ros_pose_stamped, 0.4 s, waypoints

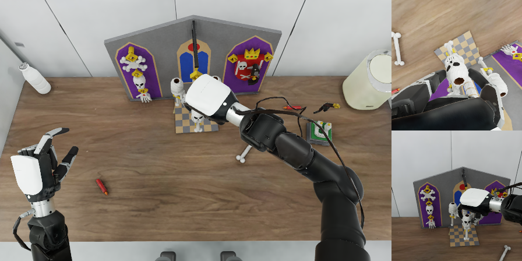R 493 -8 204, 31 4 -95, 40 90 17, 35, tips -10 127 179, -7 183 173, -12 129 110, -34 125 105, -51 127 109. L 398 318 232, 75 -58 -32, 45 9 89, 49, tips 56 120 171, 51 191 164, 41 131 105, 62 128 97, 78 128 96. Camera 149 0 849, 41 0 -91, -1 -100 0
right_pose: {position: {x: 0.4934, y: -0.0075, z: 0.2035}, orientation: {x: 0.217, y: 0.963, z: 0.054, w: 0.151}}
right_gripper: {position: 0.0351}
right_thumb: {thumb_x: -0.0096, thumb_y: 0.1273, thumb_z: 0.1789}
right_index: {index_x: -0.0067, index_y: 0.1832, index_z: 0.1731}
right_middle: {middle_x: -0.0123, middle_y: 0.1290, middle_z: 0.1105}
right_ring: {ring_x: -0.0341, ring_y: 0.1253, ring_z: 0.1050}
right_little: {little_x: -0.0508, little_y: 0.1270, little_z: 0.1089}
left_pose: {position: {x: 0.3981, y: 0.3178, z: 0.2325}, orientation: {x: 0.655, y: 0.480, z: 0.160, w: 0.561}}
left_gripper: {position: 0.0491}
left_thumb: {thumb_x: 0.0557, thumb_y: 0.1203, thumb_z: 0.1711}
left_index: {index_x: 0.0513, index_y: 0.1912, index_z: 0.1642}
left_middle: {middle_x: 0.0405, middle_y: 0.1313, middle_z: 0.1050}
left_ring: {ring_x: 0.0621, ring_y: 0.1280, ring_z: 0.0970}
left_little: {little_x: 0.0779, little_y: 0.1281, little_z: 0.0958}

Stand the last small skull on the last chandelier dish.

right_pose: {position: {x: 0.4925, y: -0.0075, z: 0.2023}, orientation: {x: 0.215, y: 0.963, z: 0.050, w: 0.152}}
right_gripper: {position: 0.0559}
right_thumb: {thumb_x: -0.0109, thumb_y: 0.1210, thumb_z: 0.1800}
right_index: {index_x: -0.0077, index_y: 0.1880, index_z: 0.1737}
right_middle: {middle_x: -0.0123, middle_y: 0.1290, middle_z: 0.1103}
left_pose: {position: {x: 0.3980, y: 0.3177, z: 0.2325}, orientation: {x: 0.655, y: 0.479, z: 0.160, w: 0.561}}
left_gripper: {position: 0.0557}
left_thumb: {thumb_x: 0.0555, thumb_y: 0.1211, thumb_z: 0.1710}
left_index: {index_x: 0.0511, index_y: 0.1907, index_z: 0.1642}
